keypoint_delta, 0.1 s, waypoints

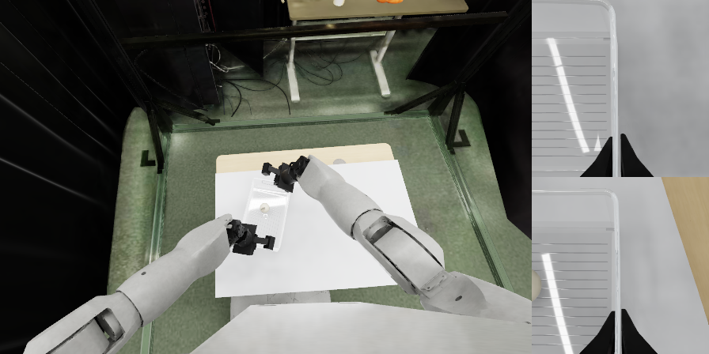R 30 978 396, -46 88 10, 20 0 98, 5. L -56 976 154, 30 95 -7, -21 0 -98, 5. Base. Camera 1043, -1 92 40, 100 1 0

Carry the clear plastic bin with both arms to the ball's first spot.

R500501499501499505499500495 L500500501502500506499500496 B500500500
